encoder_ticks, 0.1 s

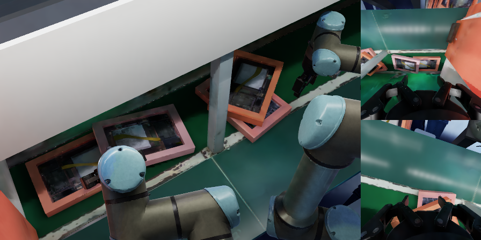R joints 45 -83 106 -112 -90 -59, 450 -476 178, -2 4 -100, -26 97 4, 87. L joints 72 -128 112 -104 -83 -14, 370 273 439, 50 -2 -87, 3 100 -1, 88. Camera -82 351 1275, 48 -29 -83, -51 -86 0
2559,1102,3258,777,1029,1374,87,2869,596,3324,862,1102,1887,88

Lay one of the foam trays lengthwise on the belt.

2587,1210,3109,846,1040,1350,87,2869,596,3324,862,1102,1887,88
